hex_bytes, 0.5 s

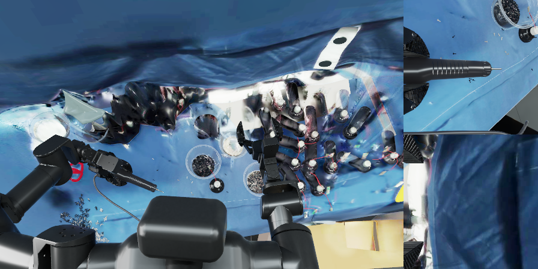R 200 1223 437, -13 27 95, 99 -2 14, 105. L -278 1329 244, 46 87 -20, -40 0 -92, 37. Camera 1430, 0 96 29, 100 -1 0

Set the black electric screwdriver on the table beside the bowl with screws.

80080080080080080000083A8048238097F87E8FFF
